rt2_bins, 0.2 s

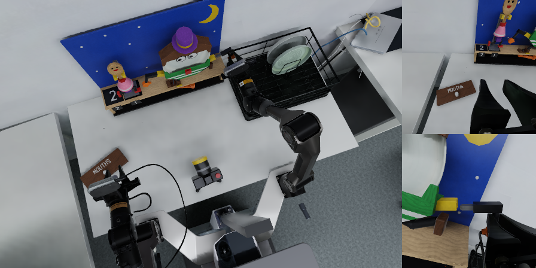R 534 -223 217, 100 2 -2, 2 -94 33, 11. L 215 307 265, 89 5 -45, 5 -100 -1, 35. Camera 23 72 1080, 26 -8 -96, -32 -95 0

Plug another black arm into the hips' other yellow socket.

0 128 128 127 127 128 128 255 128 128 128 128 128 128 167
